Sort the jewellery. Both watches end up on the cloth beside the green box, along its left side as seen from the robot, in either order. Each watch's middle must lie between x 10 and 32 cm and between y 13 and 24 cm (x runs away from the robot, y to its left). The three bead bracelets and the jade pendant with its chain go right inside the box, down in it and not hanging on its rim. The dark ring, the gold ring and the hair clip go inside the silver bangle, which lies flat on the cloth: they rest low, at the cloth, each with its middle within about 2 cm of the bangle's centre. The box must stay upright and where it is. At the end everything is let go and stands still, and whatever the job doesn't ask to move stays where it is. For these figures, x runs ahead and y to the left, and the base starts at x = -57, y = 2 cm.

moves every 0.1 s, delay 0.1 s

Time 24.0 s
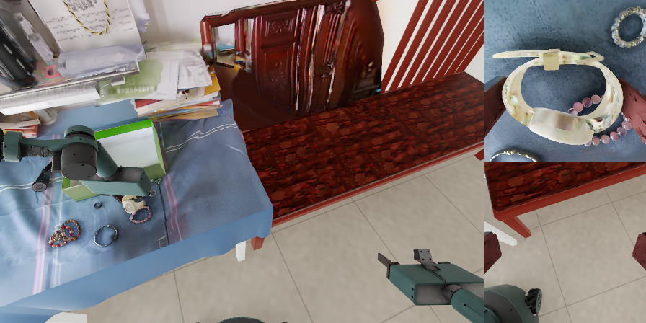C555 R602661287498577563600502501088e614615169 L419662328500600501600500494066e362557296 E500554

L500485500
L500470500
L485462501
L469458501
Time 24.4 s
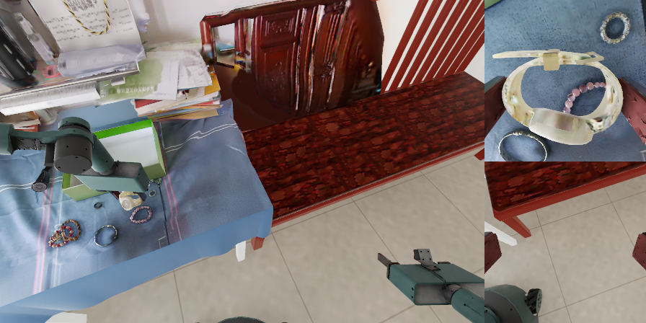C555 R602661287498577563600502501088e614615169 L418654328500600500600500493066e360554294 E500554

L465457501
L465457502
L480475502
L496494501
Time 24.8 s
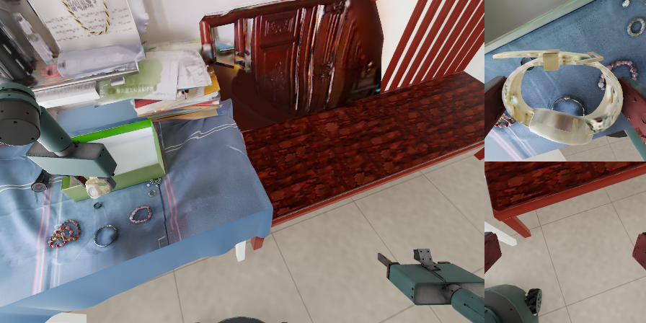C555 R602661287498577563600502502088e614615169 L403636328500600501600500494066e349546286 E500554

hold
hold
hold
L487500505500496500490e492505494
L453500515501486499490e475516477
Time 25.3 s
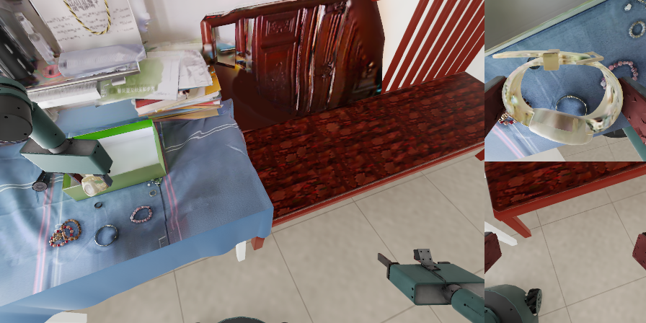C555 R602661287498577563600502501088e614615169 L403636328500600501600500495066e346547283 E500554

L412503517501475498490e460526457
L385506504500469499490e457529444
L386508485499471501490e464525443
L422506481498480501490e479515460
